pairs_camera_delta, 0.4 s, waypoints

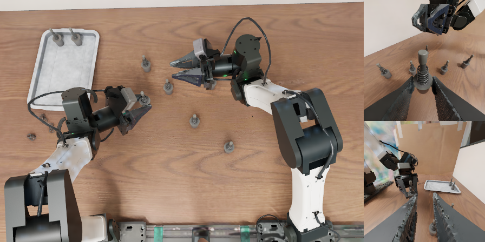R -16 -132 785, -99 10 -1, -10 -95 31, 31. L -105 -50 830, 81 -39 45, 54 79 -30, 26. Camera 895, -3 -33 -94

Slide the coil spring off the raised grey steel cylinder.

R: position x=-53 y=+4 z=+10 rotation rx=-0.8 ry=+0.3 rz=+0.1 grip=-1 | L: position x=-11 y=-61 z=-3 rotation rx=+0.9 ry=-2.2 rz=-7.6 grip=-9
